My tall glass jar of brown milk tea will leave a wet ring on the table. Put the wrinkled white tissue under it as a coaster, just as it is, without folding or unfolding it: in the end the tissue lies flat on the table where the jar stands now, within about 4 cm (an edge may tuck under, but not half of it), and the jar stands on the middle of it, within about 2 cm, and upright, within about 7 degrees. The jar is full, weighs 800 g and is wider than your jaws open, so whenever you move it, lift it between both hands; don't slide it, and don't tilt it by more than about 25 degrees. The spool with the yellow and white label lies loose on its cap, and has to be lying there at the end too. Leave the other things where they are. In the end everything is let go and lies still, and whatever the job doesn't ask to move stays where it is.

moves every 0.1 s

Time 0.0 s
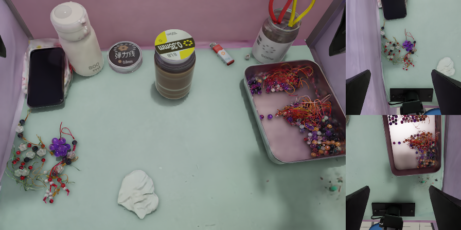C563 R565567310497588548600501504087 L437567307498588548600500503087

R496505506501496501500 L504505506502503499500
R492511512502492503500 L508510513503507498500
R487517520504487505500 L516515520505512496500
R482520523505483506500 L523517525507517494500
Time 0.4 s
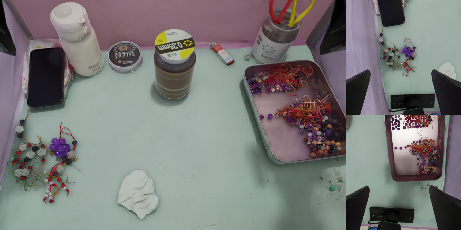C563 R564572315493586550599503510087 L438572313502587550600499498087

R481518520505482506500 L525516522507517493500
R478519520504481507500 L527516521507519492500
R475521523505479508500 L530517523508520492500
R476520521504480508500 L528515520508519493500
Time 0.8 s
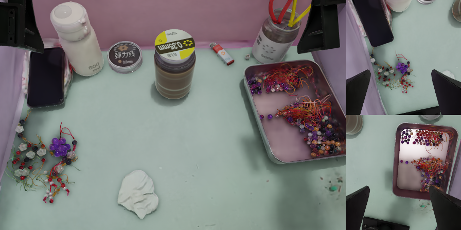C563 R559578322480583552596507526087 L443579321515582555598494482087

R475522520504479508500 L530517519507520492500
R474522522505478509500 L531519522508520491500
R475519518505480508500 L529517519506519492500
R474522517505479509500 L531521517505520491500
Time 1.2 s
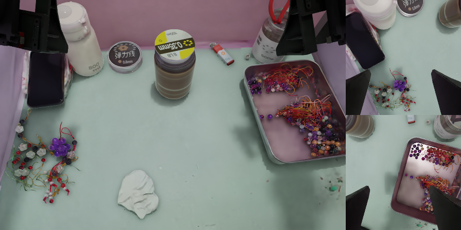C563 R554586329465579550590512543087 L450586328530576558593489466087

R472522518507478510500 L533522519507521491500
R475519515505481509500 L530518514507519492500
R472522513506480509500 L532521511507520491500
R470522514508478510500 L535521512509521490500
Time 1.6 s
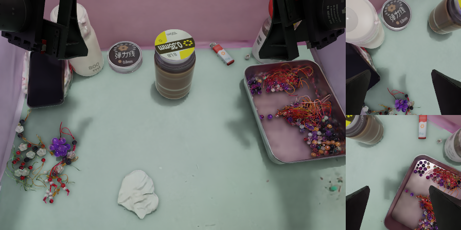C563 R548594335451573548580515558087 L456593335544569558586487450087

R474517509506481509500 L530517508506518492500
R473520508507480510500 L533520505506520491500
R471521510510479511500 L535520507510522490500
R475517506508483510500 L529515503507518492500
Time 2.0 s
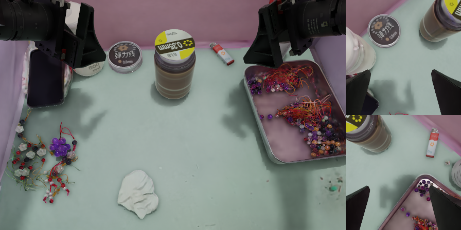C563 R543601338438565544568515572087 L464601338558561554575487435087

R472519503508482511500 L531519499507519491500
R470519504511480512500 L533518502511521490500
R466524503512477514500 L538523500512524488500
R465527499512476515500 L540527496511526488500
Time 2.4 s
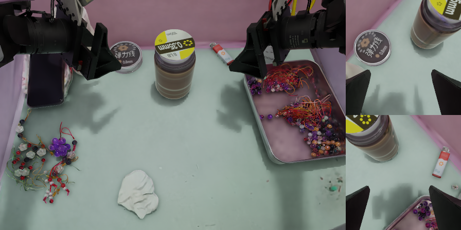C563 R536610341425554539553513584087 L471609341571550549561490422087

R466524497513477516500 L539524492511526487500
R467520495514477517500 L538520491512525487500
R474510494510483513500 L529511491509519489500
R476509494509485512500 L526509490507517490500
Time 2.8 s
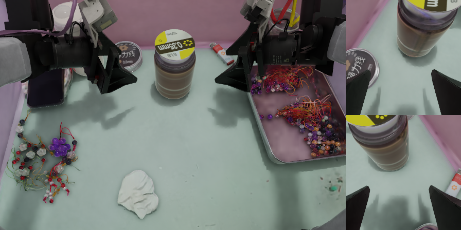C563 R529618341414540530536508593087 L480617340584538539544494410087

R477506496509486512500 L524508493507516491500
R477510496507487511500 L524510493506515491500
R479511494505488510500 L522510492505514492500
R484505495503491508500 L518505492503511494500
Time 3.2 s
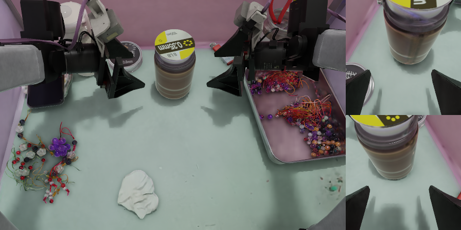C563 R524621341408532524526503597087 L485621340590530531534497406087

R486503496503492507500 L516503494503509495500
R487502498503494505500 L514502496503507496500
R486503499502494505500 L514503497502506496500
R486504498501495504500 L513505496500506497500
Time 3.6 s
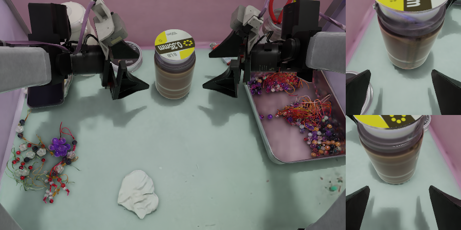C563 R522623341406529521522501598087 L487622340592528529530500405087

R487505498500495504500 L513506496499506497500
R488504497500496504500 L513504496500505497500
R491503497499497504500 L511500498501504497500
R493501496498497504500 L509498497500504497500
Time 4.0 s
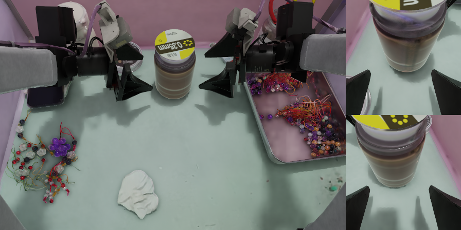C563 R520624342406527520520499598087 L489624341592527527528501404087

R494501495497497504500 L507499495498504497500
R494500495498497503500 L506499495498503497500
R494499496498498503500 L506499496499503497500
R494499497499498503500 L506499496499503497500
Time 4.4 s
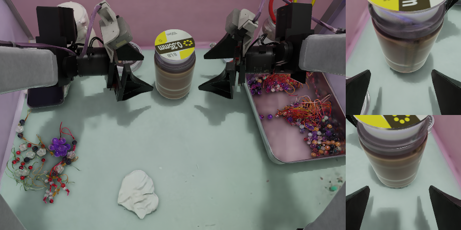C563 R519624341405527519519500598087 L490624340593526526527500404087

R495499497499498503500 L505500496499503498500
R497501497 L504500497
R498501498 L502499499
hold
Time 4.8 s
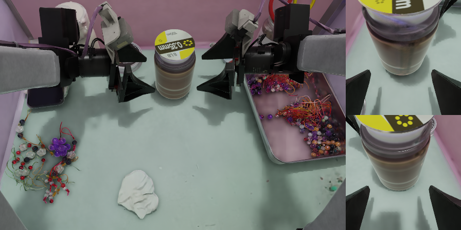C563 R518624341405525517518501598087 L491624339594525524525499403087

hold
hold
hold
L499499502
